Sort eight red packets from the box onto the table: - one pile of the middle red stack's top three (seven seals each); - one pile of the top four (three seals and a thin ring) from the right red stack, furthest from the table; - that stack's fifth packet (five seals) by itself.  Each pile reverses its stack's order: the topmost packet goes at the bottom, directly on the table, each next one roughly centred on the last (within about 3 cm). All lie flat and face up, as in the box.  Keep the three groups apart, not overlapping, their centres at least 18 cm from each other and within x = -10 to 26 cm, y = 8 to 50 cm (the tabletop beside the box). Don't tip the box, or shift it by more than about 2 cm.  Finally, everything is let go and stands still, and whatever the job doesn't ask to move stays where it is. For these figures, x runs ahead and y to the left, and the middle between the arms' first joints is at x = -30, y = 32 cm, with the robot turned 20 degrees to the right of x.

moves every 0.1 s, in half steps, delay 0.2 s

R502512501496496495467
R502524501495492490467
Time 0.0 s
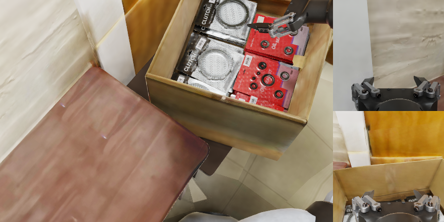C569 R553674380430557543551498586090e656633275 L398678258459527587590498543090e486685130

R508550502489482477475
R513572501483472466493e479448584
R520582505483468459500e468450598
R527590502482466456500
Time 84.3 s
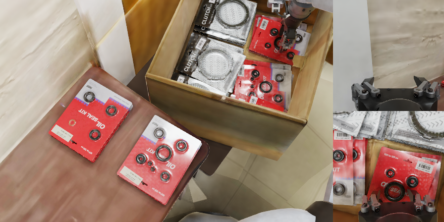C569 R595754406505600505511495599056e600615339 L398678258459527587590498543090e486685130

R500500500500500500486
R501500498500500500486
R501500498500500500486
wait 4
R502482501
R501464503
R497440505
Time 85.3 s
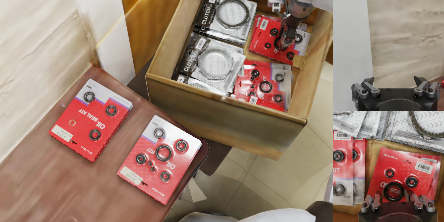C569 R595753406505600505510495599048e601613339 L398678258459527587590498543090e486685130

R493426503
R459432505
R424446505500496500490
R403442497497490501490
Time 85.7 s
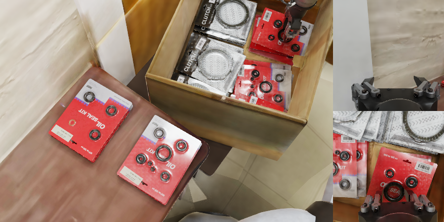C569 R593740408505600505511494599048e602606337 L398678258459527587590498543090e486685130

R402430492499486502490
R413402484500478500490e497440482
R420382474500470500490
R425370473501462503490
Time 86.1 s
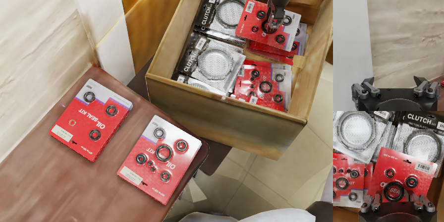C569 R575726406505600504501496600048e599596335 L398678258459527587590498543090e486685130

R432366470499454502490
R439372462500448500490
R437376457500442500490
R429394436498438499490
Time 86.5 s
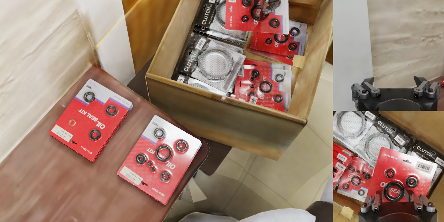C569 R561699400503600506469495595048e600582328 L398678258459527587590498543090e486685130

R424410425500436500490
R414432407500436500490
R412446402498436499490
R411464392499436497490
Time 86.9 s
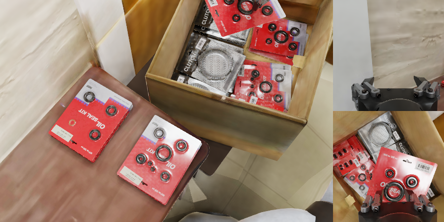C569 R545681386500600506431496572048e600571320 L398678258459527587590498543090e486685130

R413474393501436498490
R410484386498434499490
R411490389498436499490
R413498390501436498490
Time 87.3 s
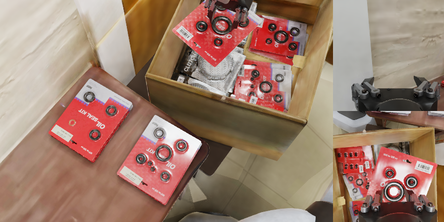C569 R527675364499600506406497534048e597565315 L398678258459527587590498543090e486685130

R414504388501436498490
R416510385499436497490
R415512387499434497490
R415516387499434497490
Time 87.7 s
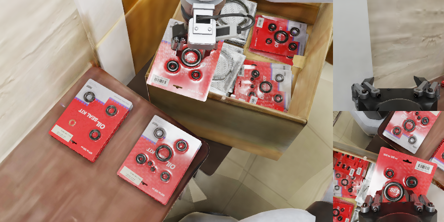C569 R508675342497600505401497489048e588561314 L398678258459527587590498543090e486685130

R415518387498436499490
R415518387500436500490e422508516
R415518387501436498490e416514519
R412520383498436499490
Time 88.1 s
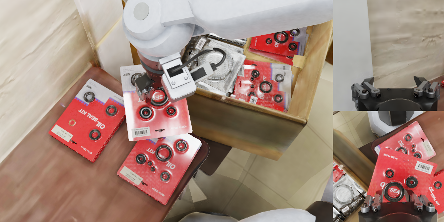C569 R491678319495600504416498446048e573560315 L398678258459527587590498543090e486685130

R410522384498438499490
R408524385500444500490
R408526383500450500490e385548512
R415528389500460500490e391564517
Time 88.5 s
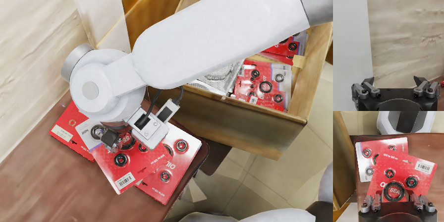C569 R473682295495600502447499415048e553564316 L398678258459527587590498543090e486685130

R419532394497468501490
R441538417499478502490
R457544436500486500490e428566510
R475572457500490500490e437592530
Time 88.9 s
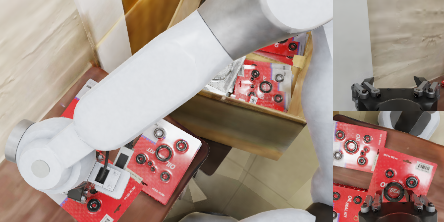C569 R459689275494600501469499405048e533574317 L398678258459527587590498543090e486685130

R483596459496490500490
R497592475497494498490
R500580488e471594529
R500554496e486584531
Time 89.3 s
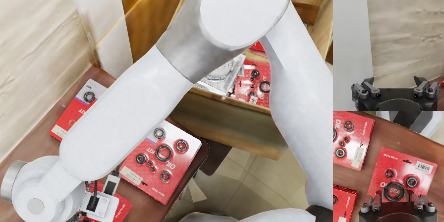C569 R455705268494600501475499403048e522588320 L398678258459527587590498543090e486685130

R501534491
R498512496
R498504499e499518506
Re500516504
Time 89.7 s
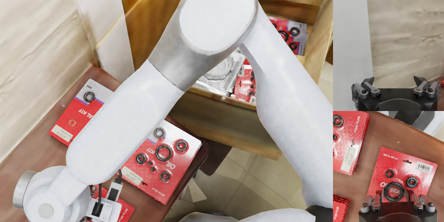C569 R455712267494600501475499403048e519599323 L398678258459527587590498543090e486685130

hold
hold
hold
R498502499500500500519
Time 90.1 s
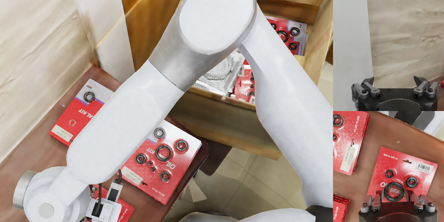C569 R455712267494600501475499403048e519601324 L398678258459527587590498543090e486685130

R498502499500500500519
R500502500500500500516
R500500500500500500505
hold
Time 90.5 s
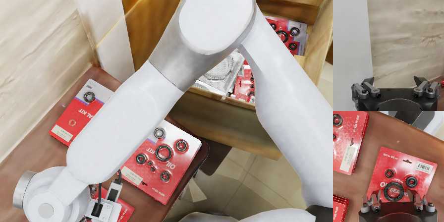C569 R455712267494600501475499403065e519601324 L398678258459527587590498543090e486685130

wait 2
R502484501
R502468504
R509440520e534478516
R520420533e552466522
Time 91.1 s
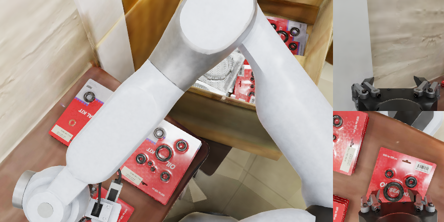C569 R455710267494600500475499403065e521599325 L398678258459527587590498543090e486685130

R522428537
R522444537
R518466528
R512478519
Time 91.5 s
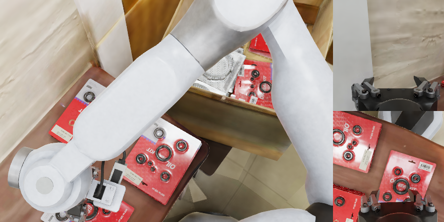C569 R459697275494600500475499403065e529594328 L398678258459527587590498543090e486685130

R507492507
R503496502e505488496
Re500490496
hold
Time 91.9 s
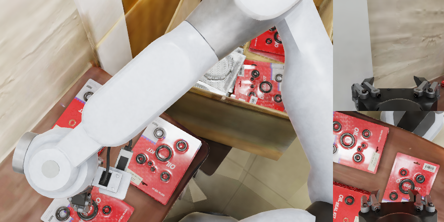C569 R460694277494600500475499403065e533592329 L398678258459527587590498543090e486685130

hold
hold
hold
hold
hold
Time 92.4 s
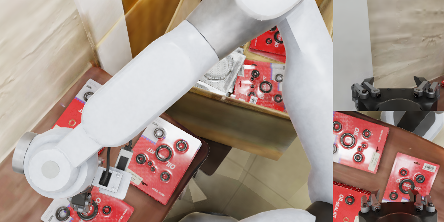C569 R461694277494600501475499403065e533591329 L398678258459527587590498543090e486685130

hold
hold
hold
hold
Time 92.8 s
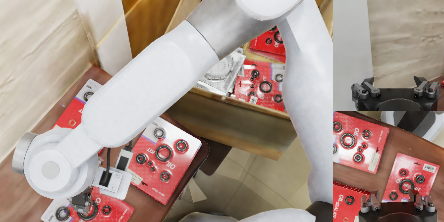C569 R461694277494600501475499403065e533591329 L398678258459527587590498543090e486685130

hold
hold
hold
hold
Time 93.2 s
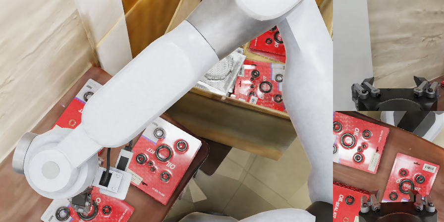C569 R461694277494600501475499403065e533591329 L398678258459527587590498543090e486685130

hold
hold
hold
hold
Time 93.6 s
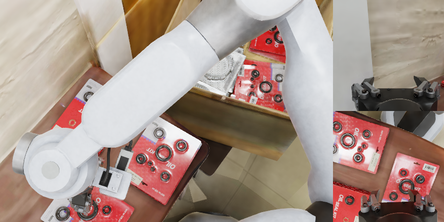C569 R461694277494600501475499403065e533591329 L398678258459527587590498543090e486685130

done
